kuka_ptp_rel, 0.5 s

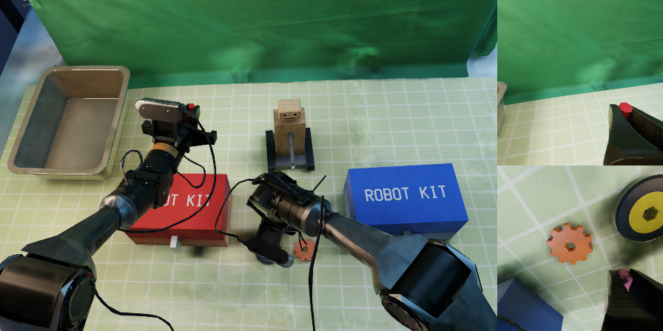R joints 50 124 -96 -12 64 -102, 318 13 35, 17 -8 -98, 40 92 0, 17. L joints -12 102 -56 0 -24 0, 501 202 176, 94 -18 -30, -19 -98 0, 11. Camera -2 5 851, 49 10 -87, 5 -100 -8

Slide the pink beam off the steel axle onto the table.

R: PTP_REL {A1 1.26, A2 0.97, A3 2.20, A4 -3.72, A5 -2.83, A6 3.56}
R: GRIP(0.0)
L: GRIP(0.0)
